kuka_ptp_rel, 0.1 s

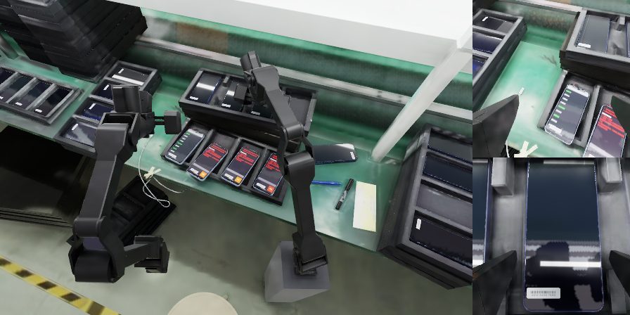R joints 19 129 132 -69 17 34, 509 -110 169, 45 -15 -88, -33 -95 0, 85. L joints -1 71 74 -44 0 0, 356 226 277, 77 -1 -64, -1 -100 -1, 86. Camera -149 -35 866, 53 2 -85, 1 -100 -2

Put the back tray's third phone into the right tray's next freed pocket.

R: PTP_REL {A1 -0.08, A2 0.37, A3 0.05, A4 -0.11, A5 -0.33, A6 0.00}
